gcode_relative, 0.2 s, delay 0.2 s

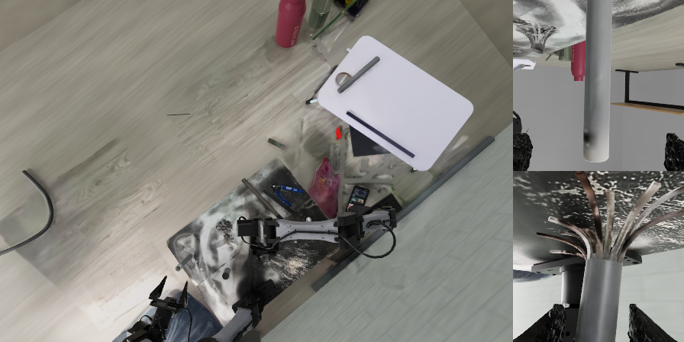R 139 178 352, -64 43 -63, -58 -81 4, 40. L 258 488 408, 60 -67 -45, 74 67 -1, 78. Camera 374 56 1330, 6 -4 -100, -56 -83 0

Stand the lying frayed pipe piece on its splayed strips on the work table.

T1 G91 G1 X-0.3 Y-0.8 Z-6.1 A-0.4 B0.1 C-0.4 S37.9
T2 G91 G1 X0.0 Y0.0 Z0.0 A0.0 B0.0 C0.0 S78.3
